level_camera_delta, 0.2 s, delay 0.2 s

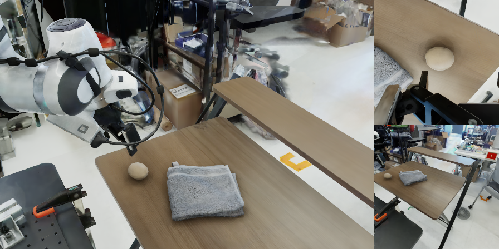R -168 521 681, 13 97 22, -82 -2 57, 88. Camera 625, 0 55 83, 100 0 0

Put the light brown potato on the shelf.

R509518519502498497500
